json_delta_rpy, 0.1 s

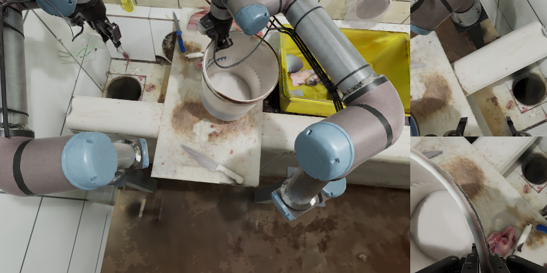R 437 13 335, 2 6 -100, 72 69 5, 9. L 378 374 395, -5 -8 -100, 47 88 -9, 48. Camera -147 5 1063, 30 2 -95, 10 -100 1

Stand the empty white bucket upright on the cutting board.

{"right": {"position": {"x": -0.6, "y": 1.0, "z": -17.4}, "rotation": {"roll": -0.2, "pitch": 0.2, "yaw": -1.4}, "grip": 0.00}}
